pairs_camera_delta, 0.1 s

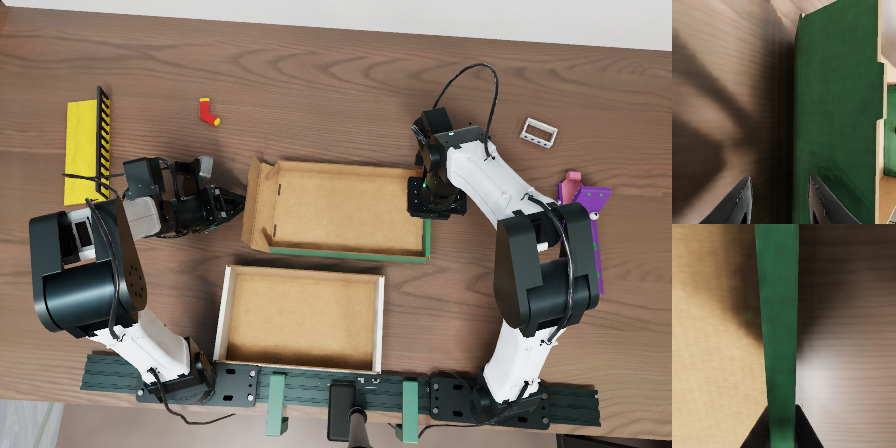R 175 -19 945, -1 37 93, 100 7 -1, 8. L -181 -37 946, 73 -17 66, 62 -22 -75, 28. Camera 925, 1 -31 -95

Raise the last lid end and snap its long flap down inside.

R: position x=+2 y=+9 z=+15 rotation rx=-1.4 ry=+0.2 rz=-2.2 grip=-8 | L: position x=+29 y=-4 z=-13 rotation rx=-0.3 ry=+3.3 rz=-1.2 grip=+19
